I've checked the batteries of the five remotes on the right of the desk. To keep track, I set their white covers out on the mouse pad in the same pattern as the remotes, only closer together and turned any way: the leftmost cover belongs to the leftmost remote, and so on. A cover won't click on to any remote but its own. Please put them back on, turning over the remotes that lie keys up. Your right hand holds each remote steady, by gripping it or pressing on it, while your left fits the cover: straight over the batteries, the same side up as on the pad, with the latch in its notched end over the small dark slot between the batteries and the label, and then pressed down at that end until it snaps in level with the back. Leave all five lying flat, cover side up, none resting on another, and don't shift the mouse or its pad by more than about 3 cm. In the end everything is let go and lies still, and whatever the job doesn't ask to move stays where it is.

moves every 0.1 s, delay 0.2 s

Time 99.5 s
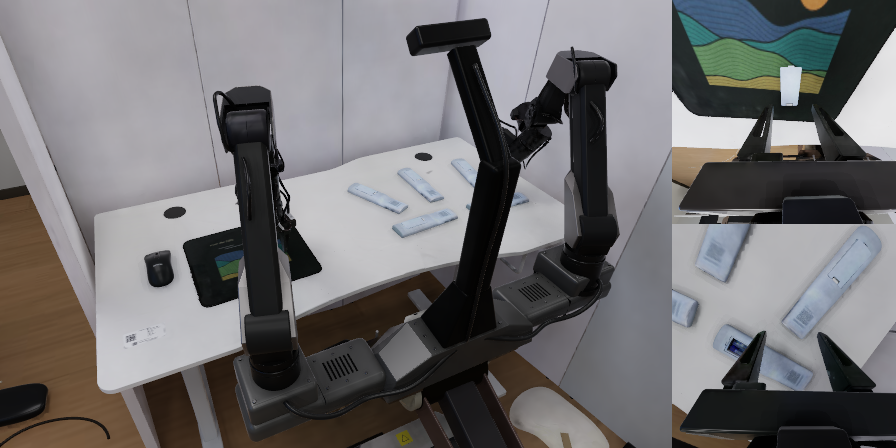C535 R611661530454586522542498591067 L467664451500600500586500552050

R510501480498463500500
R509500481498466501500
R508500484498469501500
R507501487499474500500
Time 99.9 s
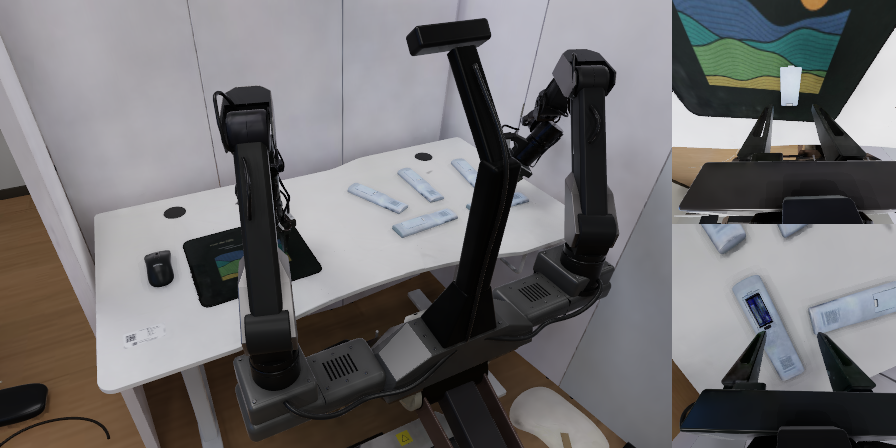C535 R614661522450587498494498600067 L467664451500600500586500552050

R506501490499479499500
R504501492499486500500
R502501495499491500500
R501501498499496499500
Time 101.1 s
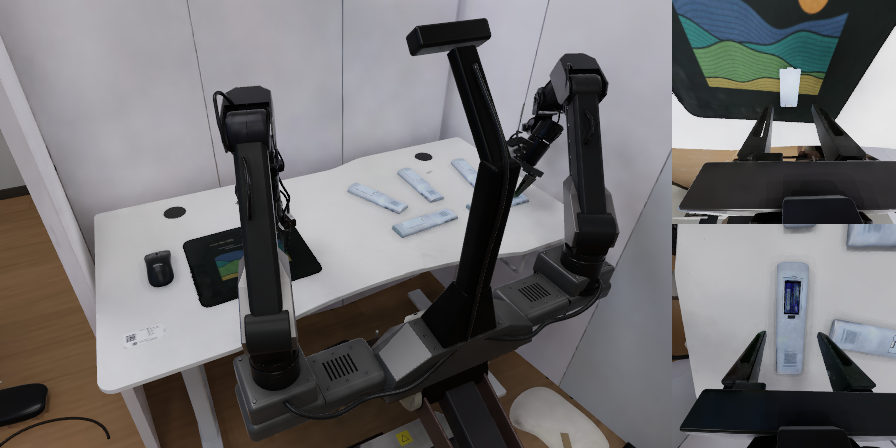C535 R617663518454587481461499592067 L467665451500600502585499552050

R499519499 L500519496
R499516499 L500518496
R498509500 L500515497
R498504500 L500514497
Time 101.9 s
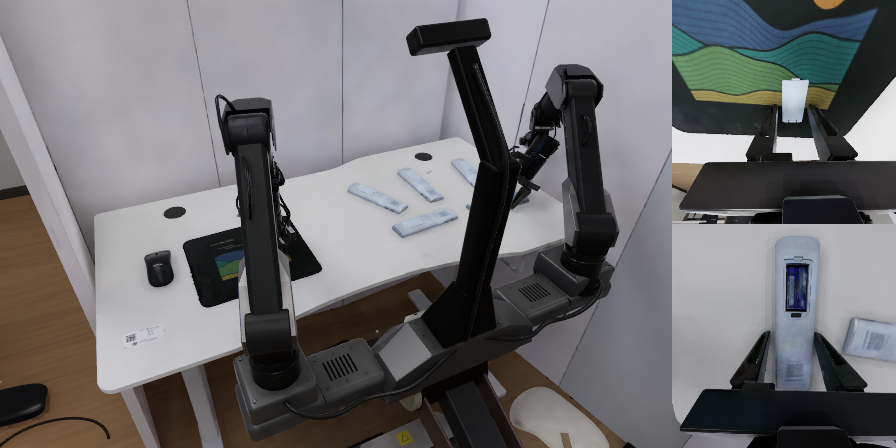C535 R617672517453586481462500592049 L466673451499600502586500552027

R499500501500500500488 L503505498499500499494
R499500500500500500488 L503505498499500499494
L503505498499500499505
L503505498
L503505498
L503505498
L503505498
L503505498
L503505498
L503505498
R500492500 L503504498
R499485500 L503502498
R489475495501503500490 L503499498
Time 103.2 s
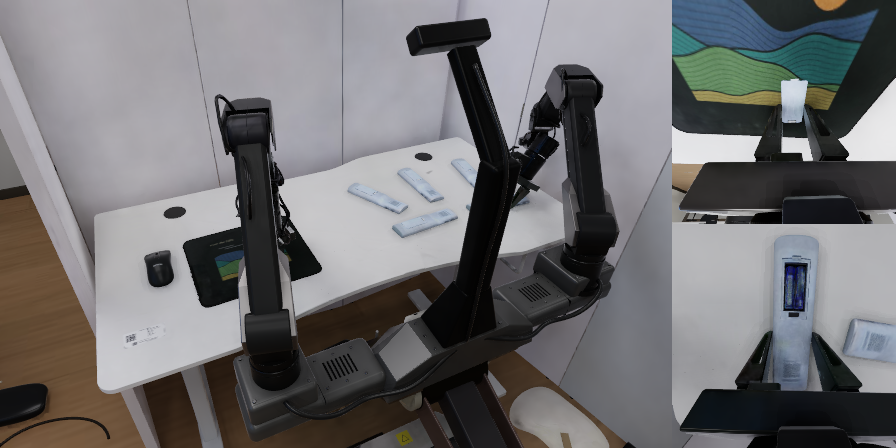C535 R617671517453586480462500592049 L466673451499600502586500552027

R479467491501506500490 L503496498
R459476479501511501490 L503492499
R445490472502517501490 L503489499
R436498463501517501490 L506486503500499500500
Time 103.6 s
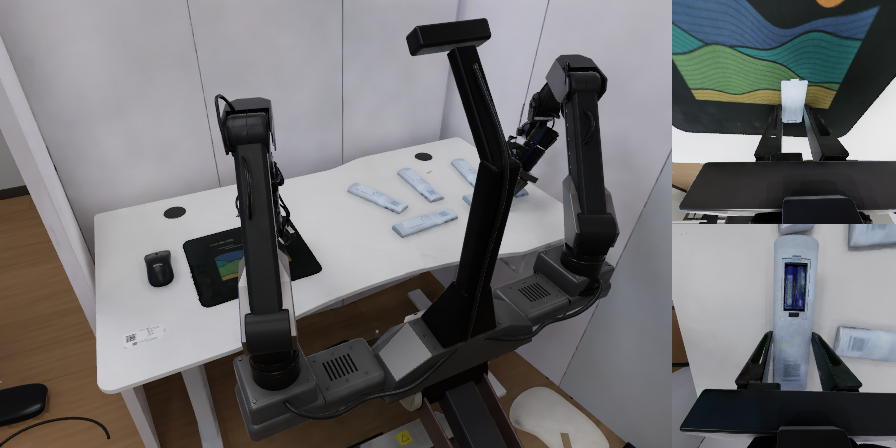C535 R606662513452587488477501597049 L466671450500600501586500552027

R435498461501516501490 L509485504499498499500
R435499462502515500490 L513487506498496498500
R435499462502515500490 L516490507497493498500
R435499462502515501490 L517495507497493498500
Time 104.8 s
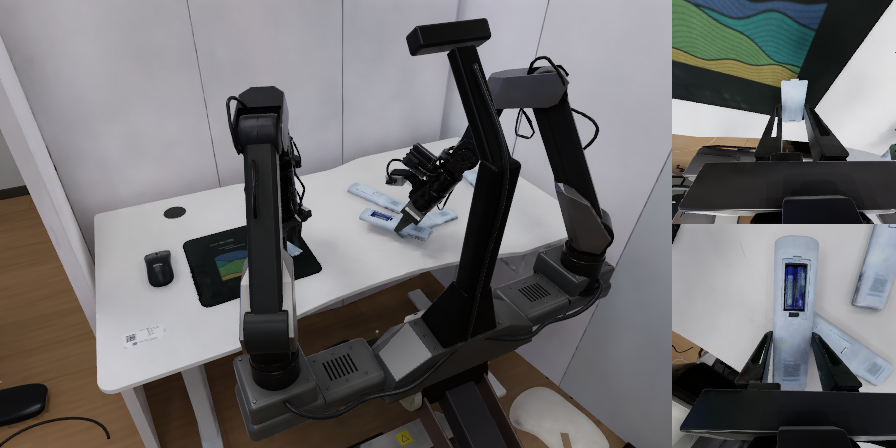C535 R532663472460587528558501581049 L478664456506600495573499568027

R452500475501511500490 L506502500498499499500
R466505483501508500490 L504502500
R474509488501505501490 L503502499
R487515495501503500490 L502502499
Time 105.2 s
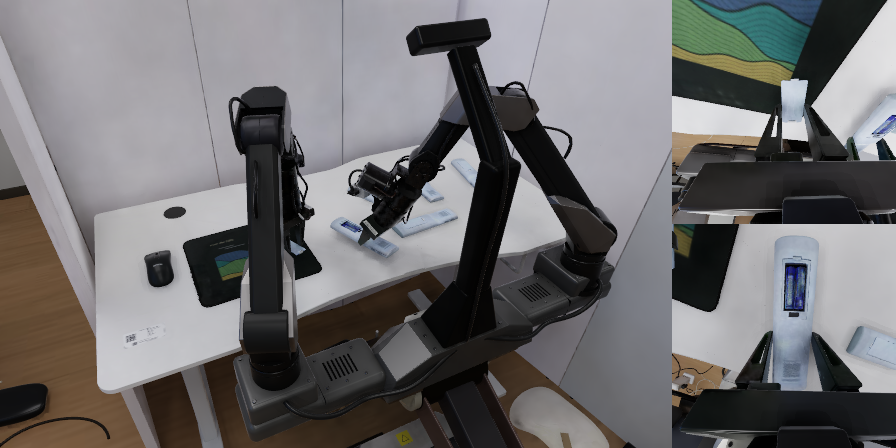C535 R517664463464587533569501572049 L479664456507600494572499569027

R493518498 L502501498
R498517500 L502501498
R499514502 L502501499
R499507502
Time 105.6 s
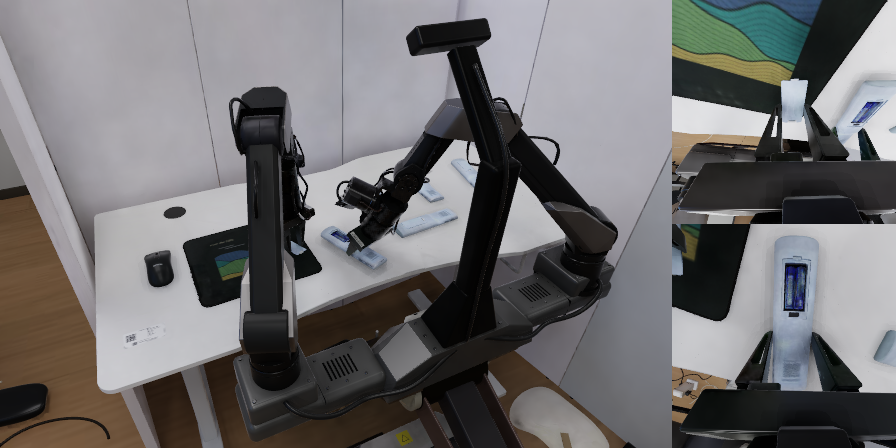C535 R513671462465587534571500570049 L479664456507600493572499569027

R500503502
R500502502
R501502502
R501502502
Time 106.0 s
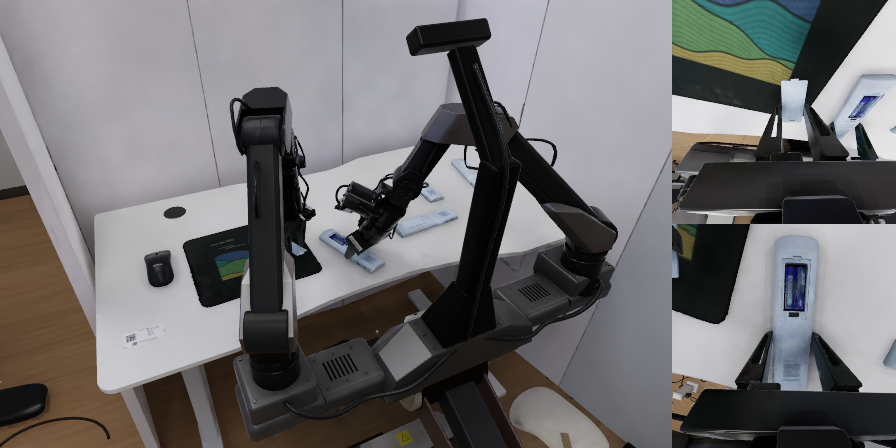C535 R513671462465587535571501570049 L479664456507599493572500569027

hold
hold
R501501501500500500514
R501501500500500500514
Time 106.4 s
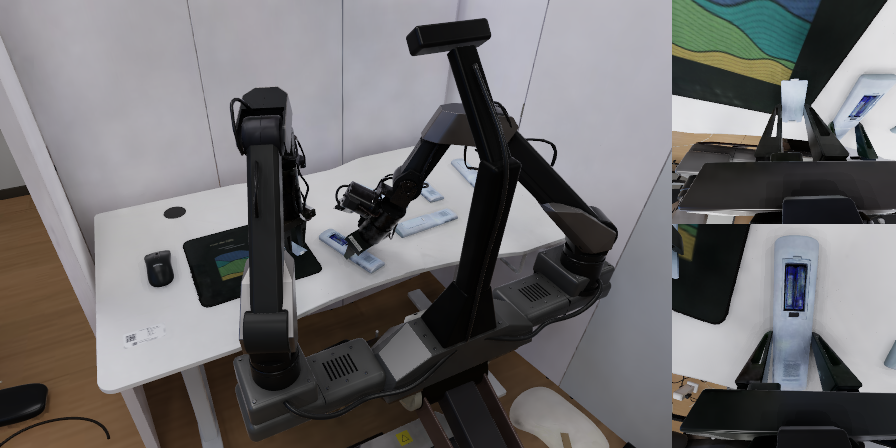C535 R513672462464587535571501570050 L479664456507599493572500569027

R500500500500500500510
hold
hold
hold
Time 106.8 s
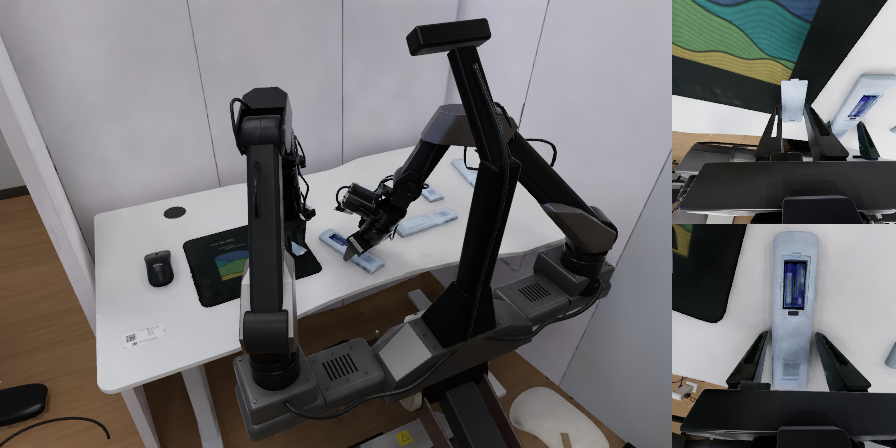C535 R513672462465587535571501570061 L479664456507599493572500569027

hold
R504498497 L506499503
R508497493 L513498505
R513498487 L526497511
R516498481 L536496515
R513499482 L538496516
R510500488 L536497514
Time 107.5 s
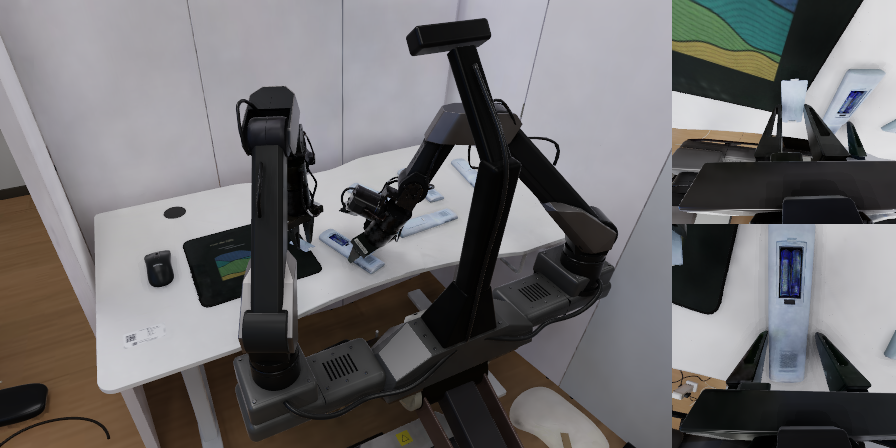C535 R519672457465587535572500570061 L489662460508599493571499571027

R504500494501500501475 L526499509
R502499497501500501475 L517500506
R500499498500500500485 L508501502
R500500499500500500488 L502501501
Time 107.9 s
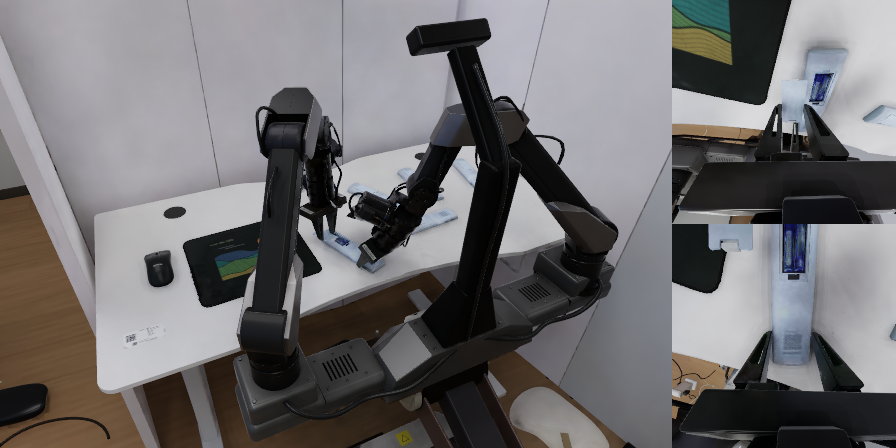C535 R520672455465587535571501570049 L498661464508599493572499570027

R500500499500500500488
R500500499500500500488
hold
L503503504
L507505507
L514510512500499500500
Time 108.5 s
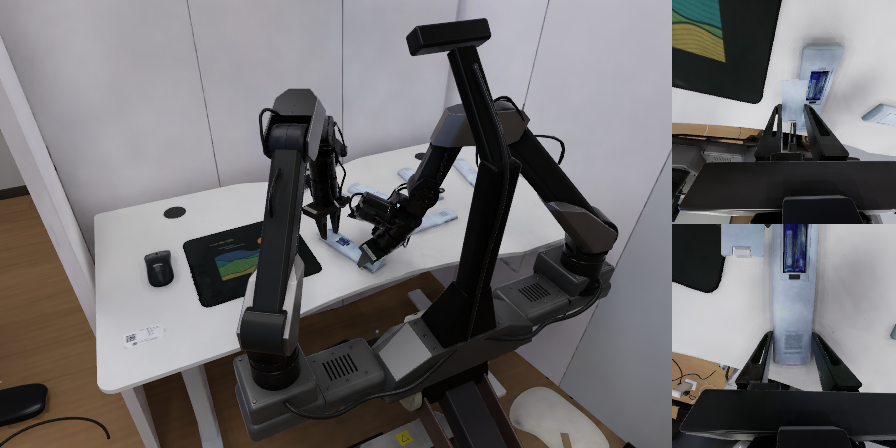C535 R520672455465587535571501570049 L499661464508599493572499570027

L518513514
L516514512
L511514507499500501500
L505512503
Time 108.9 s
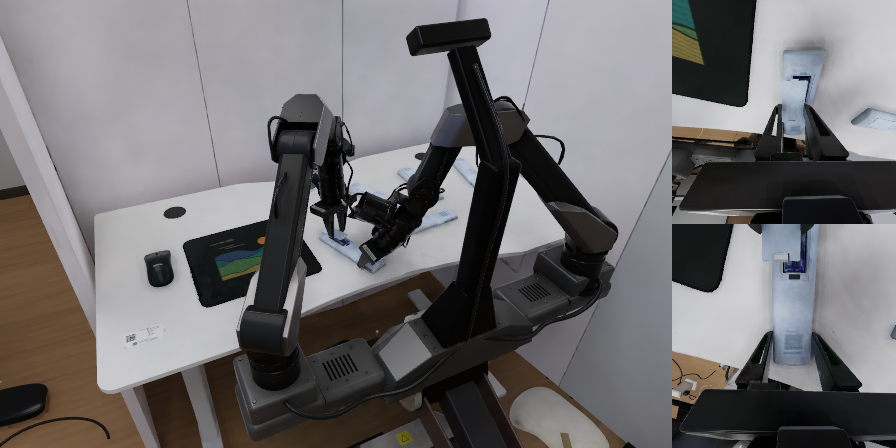C535 R520672455465587535571501570049 L505665470508599494571499571027

L503510501
L501509500
L501508500
L500506500
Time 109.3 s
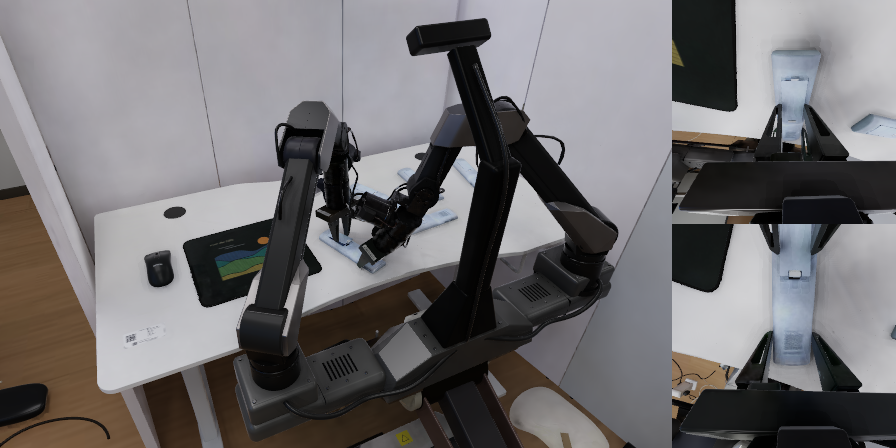C535 R520672455465587535571501570049 L506668470508599493571500571027

L500503500
L500502500
L500502500
L500502500
L500502500
L500502500
L500502500
hold
L499501500
L499500501
L499501501
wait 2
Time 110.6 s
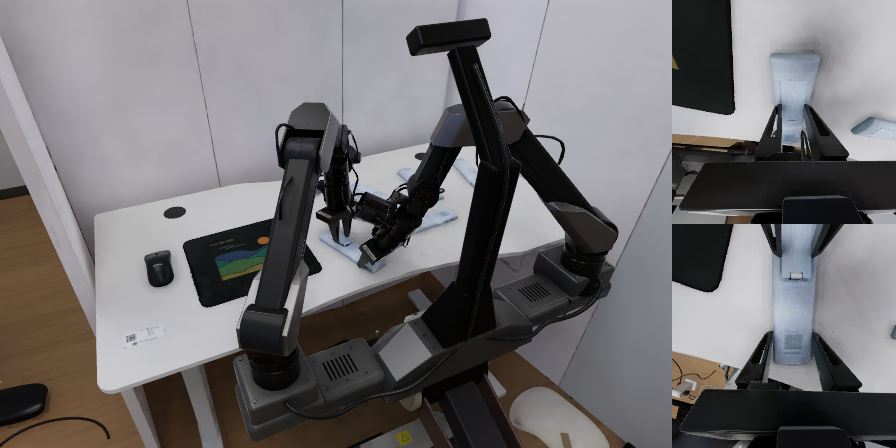C535 R520672455465587535571501570049 L506669470507599493571500571027

hold
hold
hold
L500500499
L500500498
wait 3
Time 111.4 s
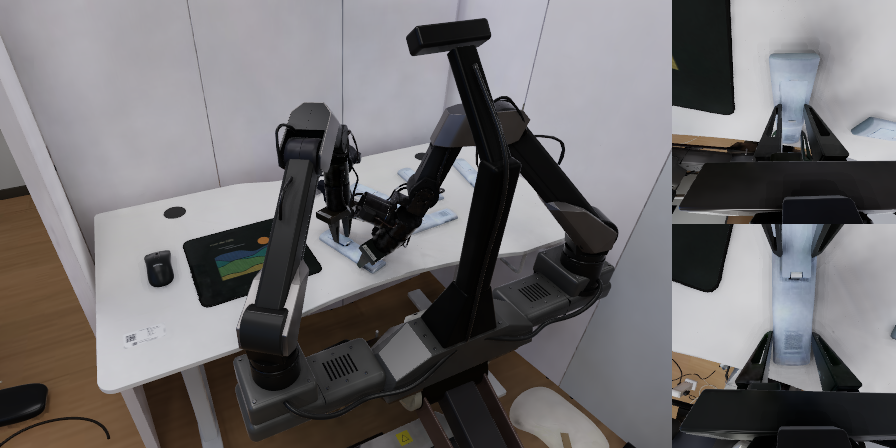C535 R520672455465587535571501570049 L506669470507599493571500571027

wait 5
L500498498
L499496498
L499497498
L499497499
L499498499
hold
L500498499
L500498498
L500498498
L499499499
L499499499
hold
L500499500500500500514
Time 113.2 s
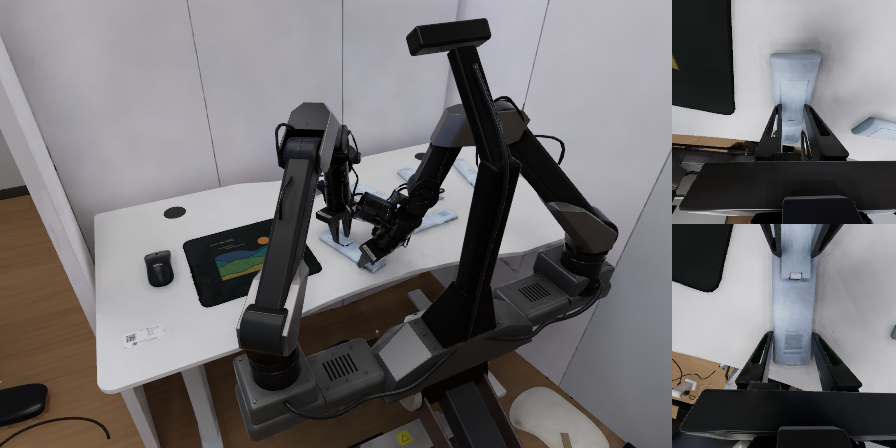C535 R520672455465587535571501570049 L506669470507599493571500571027

L501499501500500500509
L501494501
L500489501
L502488500
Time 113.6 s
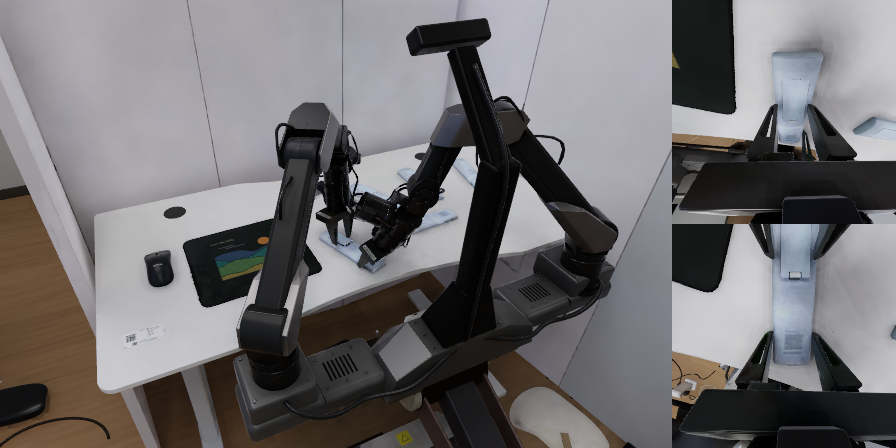C535 R520672455465587535571501570049 L506668470507599492571501571036

L504490499
L506491499498500496470
L507493497495500492470
L503497500497500495484
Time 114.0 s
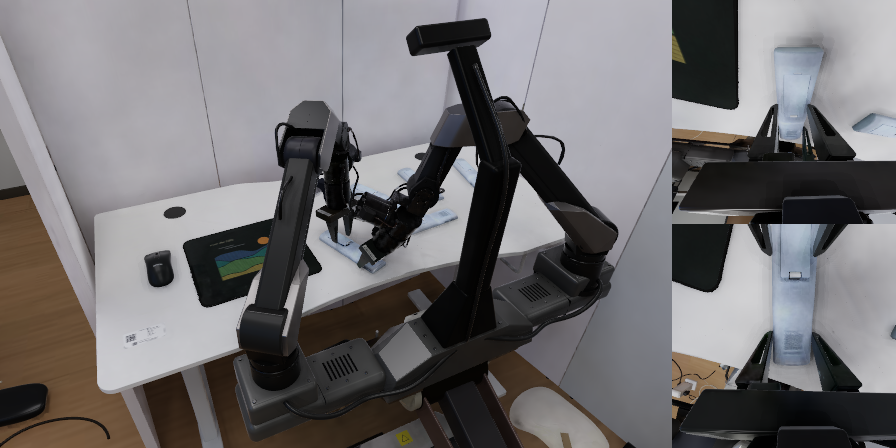C535 R520672455465587535571501570049 L507666468509599490571501571023

L498503501
L499505502
L499506502
L499507501
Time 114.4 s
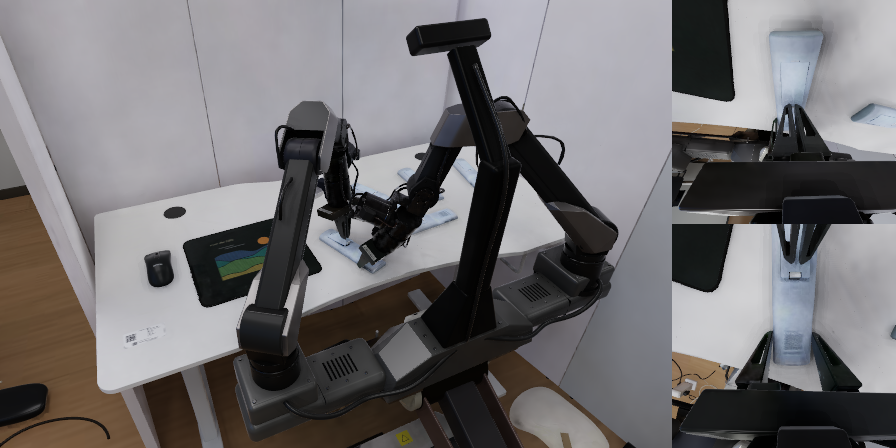C535 R520672455465587535571501570049 L508666468513598487571500570004

L499508501
L499507501
L499506501
L498506501
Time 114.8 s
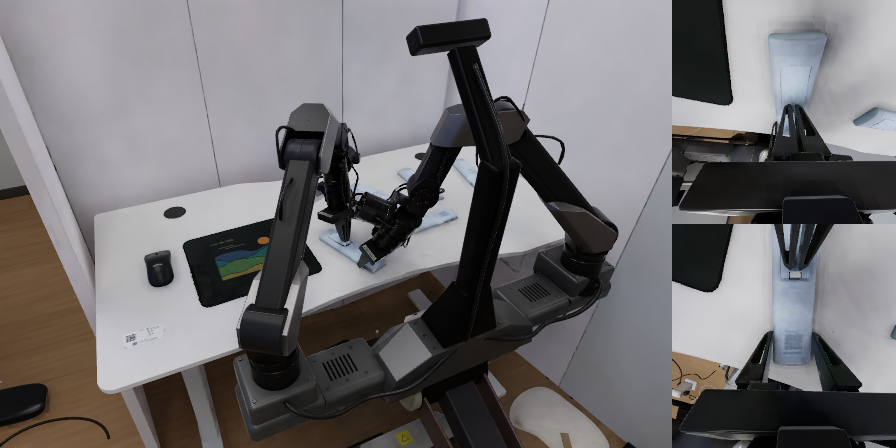C535 R520672455465587535571501570049 L508668468513598487571500570004

L498506501
L498504501
L499503501
L498503501
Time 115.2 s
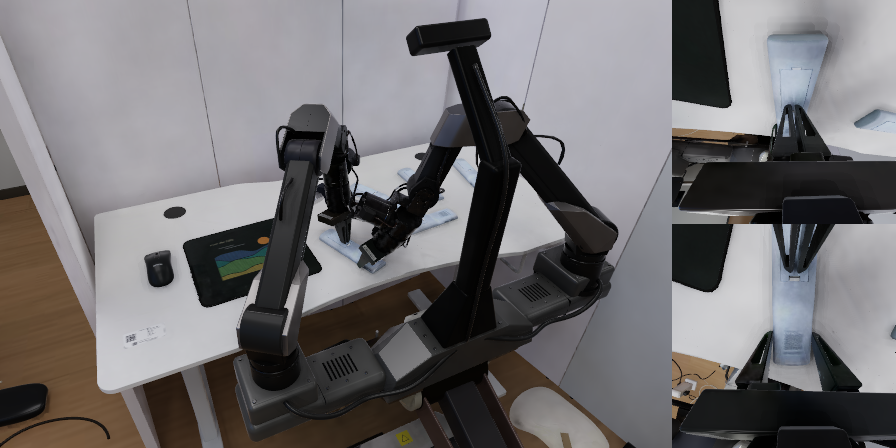C535 R520672455465587535571501570049 L508669468514598487571499570004

L499503501
L498503501
L499503501
L499503501
L498503501
L498496501
L497490502
L492476502502502501540
L487464501504504502540
R500500500500500500524 L474460493512514507528
R500500500500500500524 L462461487519523512508
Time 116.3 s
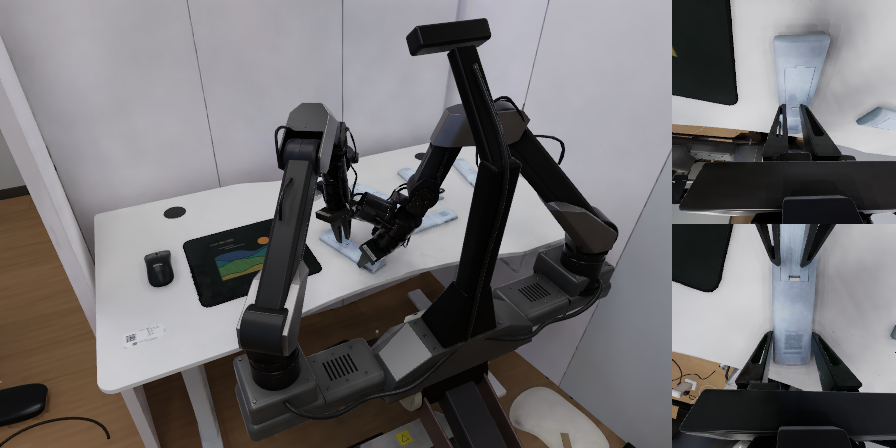C535 R520672455465587535571501570052 L504663467509599488576501565040

R500500500500500500517 L461462480520523510500
L463462481521521507500
R500492500 L468468485519516505500
R500484500 L473472487516512503500
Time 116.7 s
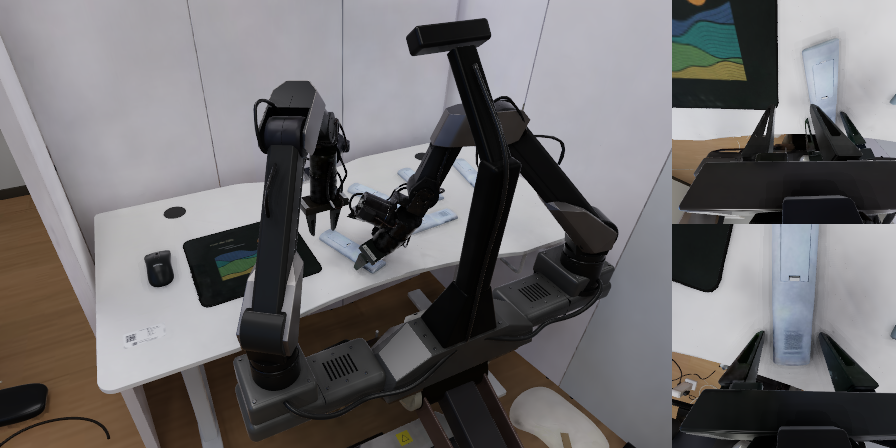C535 R521672455465587535571500570071 L490653460495599511593501536045

R504468502501501502500 L482479492512508502500
R508457504502502503500 L487484494508505501500
R527454513507508507500 L494489498505503500500
R544457522512514511500 L497493500
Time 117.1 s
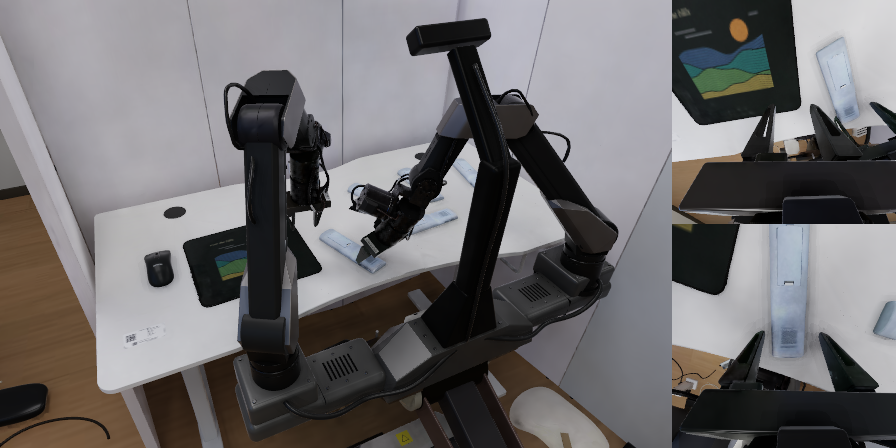C535 R522663456465586537573500569071 L484648456493597523597501525045

R557460524514515510500 L499496502
R558460525515515510500 L500497502
R554462523514514509500 L500497501
R550465521513513508500 L500497501
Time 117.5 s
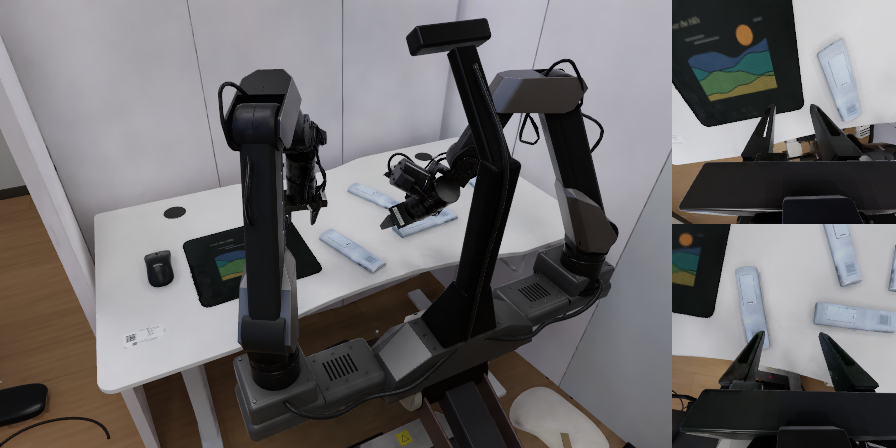C535 R541646466464571561586500551071 L483647456494597525597500525045

R540472517511511506500 L500497501
R532477514509509505500 L500498501
R522484509506506503500
R515490506504504502500
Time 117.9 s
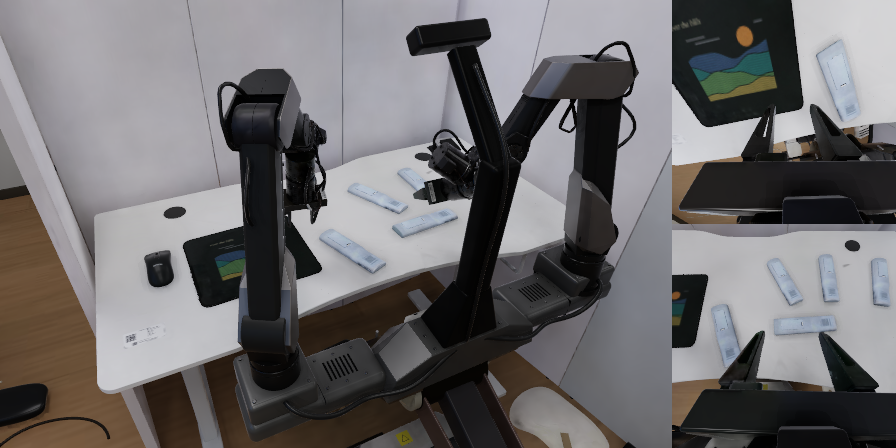C535 R558634474470557577593500536071 L483647456494597525597500525045

R508495504
R504499502
hold
hold
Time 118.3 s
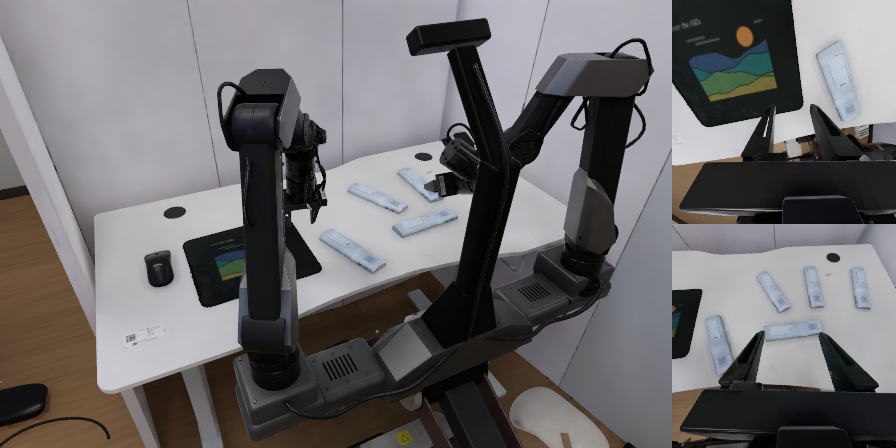C535 R562632475471553580594500533071 L483646456494596526597500525045

hold
hold
hold
hold
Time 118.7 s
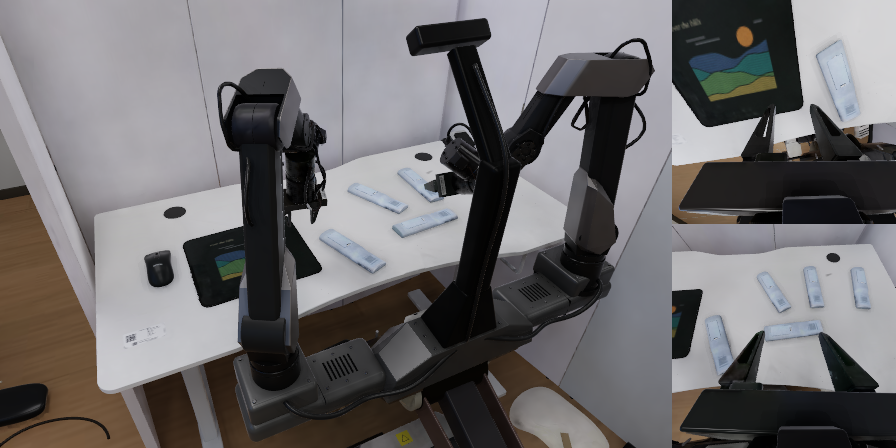C535 R562632475471553580594501533071 L483646456494596526597500525045

hold
hold
hold
hold
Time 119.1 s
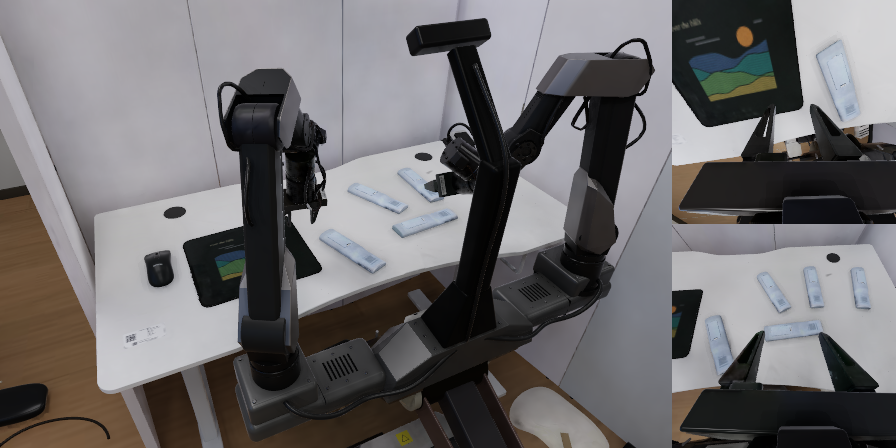C535 R562632475471553580594501533071 L483646456494596526597500525045

hold
hold
hold
hold
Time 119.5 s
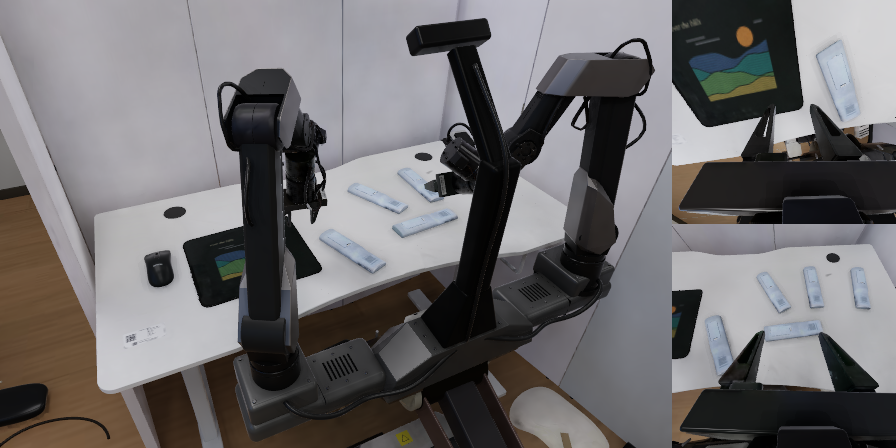C535 R562632475471553580594501533071 L483646456494596526597500525045

done
